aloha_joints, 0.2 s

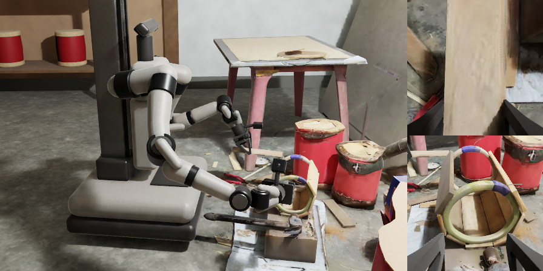R joints -12 45 -12 -74 36 -19 -78, 542 -229 286, 25 94 -20, 97 -26 0, 53. L joints 25 23 17 -144 5 87 -22, 420 285 205, 47 -6 -88, -5 -100 4, 46. Torso joints 35. Base. Camera 444 -1591 957, -12 93 -34, 99 12 0
[0.428, 0.399, 0.295, -2.509, 0.091, 1.518, -0.381, 0.51, -0.205, 0.785, -0.207, -1.283, 0.635, -0.324, -1.369, 0.58, 0.035, 0.000, 0.000, 0.000]

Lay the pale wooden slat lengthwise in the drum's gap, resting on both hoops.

[0.402, 0.557, 0.360, -2.584, 0.289, 1.554, -0.403, 0.39, -0.205, 0.785, -0.207, -1.283, 0.635, -0.324, -1.369, 0.60, 0.035, 0.000, 0.000, 0.000]
